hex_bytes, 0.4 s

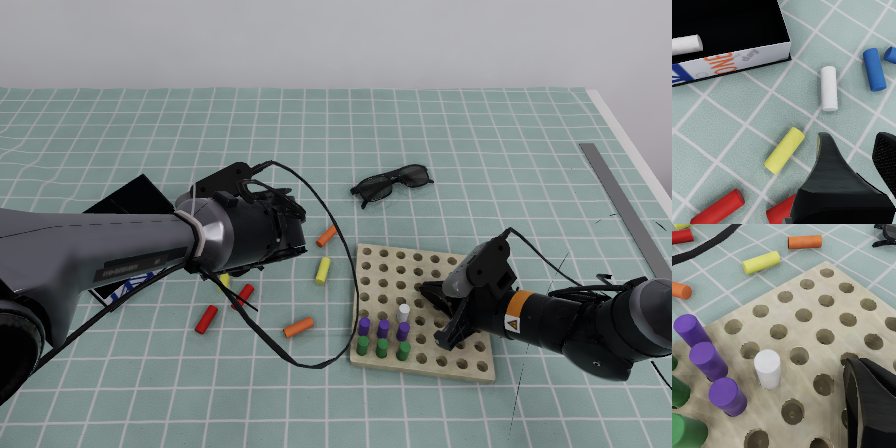R 141 529 309, -61 55 57, 69 1 73, 0. L -117 499 360, -28 82 50, 81 -8 58, 29. Camera 554, 1 78 63, 100 -2 0

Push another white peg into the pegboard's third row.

800800800800800800FFF8327D18787F58BE902B1B
